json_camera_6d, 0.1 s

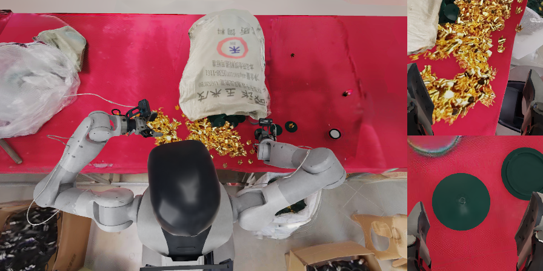R 355 -17 1217, 19 -41 89, 98 7 -17, 89. L -195 -45 933, 84 -4 55, 33 83 -45, 94. Camera 1168, 2 -38 -92
{"right": {"position": [0.355, -0.017, 1.217], "rotation": [-0.013, -0.909, -0.416, 0.982, 0.066, -0.175], "gripper": 0.089}, "left": {"position": [-0.195, -0.045, 0.933], "rotation": [0.436, -0.560, -0.704, 0.331, 0.827, -0.454], "gripper": 0.094}}

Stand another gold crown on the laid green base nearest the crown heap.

{"right": {"position": [0.310, -0.002, 1.198], "rotation": [-0.081, -0.941, -0.329, 0.997, -0.074, -0.034], "gripper": 0.059}, "left": {"position": [-0.195, -0.045, 0.933], "rotation": [0.436, -0.561, -0.704, 0.330, 0.827, -0.455], "gripper": 0.095}}
